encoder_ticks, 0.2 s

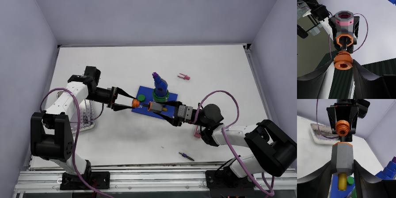R joints 37 82 22 74 -42 -22, 233 0 216, 17 97 17, 84 -24 49, 38. L joints -8 91 66 -57 71 -67, 249 102 234, -9 -95 -31, 84 -23 48, 34. Camera -155 47 969, 50 -1 -87, -1 -100 1
2465,2981,2296,2891,1570,1803,38,1959,3083,2794,1402,2858,1288,34

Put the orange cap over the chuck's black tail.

2465,2981,2296,2891,1570,1803,0,1959,3078,2798,1397,2860,1294,0
